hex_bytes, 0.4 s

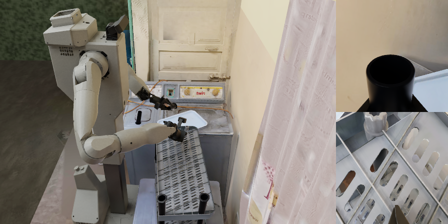R 81 1168 1435, 37 75 55, 85 -3 -53, 0. L 25 1222 1844, 90 29 -31, -37 91 -21, 31. Camera 1704, 0 56 83, 100 0 0

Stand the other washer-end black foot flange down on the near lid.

800800800800800800FFF5DE8E56E75EE8234ECFFF
